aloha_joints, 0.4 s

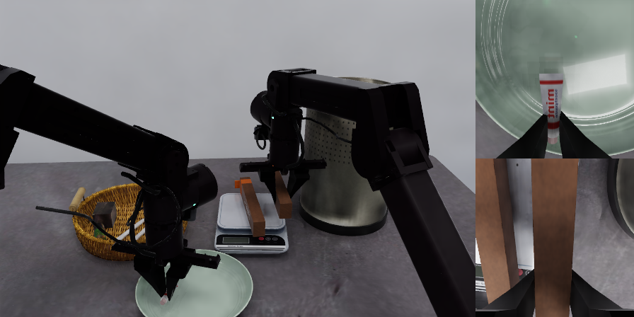R joints 25 136 130 -79 2 21, 438 -110 96, 7 1 -100, 7 -100 0, 23. L joints -43 101 67 -57 -2 -27, 222 101 47, -3 3 -100, -27 -96 -2, 9. Camera -327 3 545, 91 -3 -42, -3 -100 0
[-0.749, 1.770, 1.171, -0.993, -0.028, -0.479, 0.11, 0.437, 2.370, 2.270, -1.384, 0.037, 0.358, 0.27]

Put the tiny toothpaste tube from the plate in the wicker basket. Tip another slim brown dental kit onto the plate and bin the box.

[-0.751, 1.767, 1.180, -1.004, -0.034, -0.482, 0.00, 0.438, 2.386, 2.325, -1.431, 0.037, 0.359, 0.21]
